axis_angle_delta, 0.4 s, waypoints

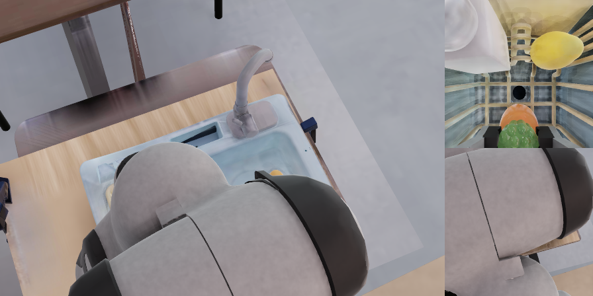R 356 23 79, 0 0 -100, 0 -100 0, 28. Camera 18 50 1107, 40 -16 -90, -38 -93 0

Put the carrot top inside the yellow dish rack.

position: 0.0 -0.1 3.7; rotation: -0.18 -0.83 0.53 0.1; gripper: 7.0
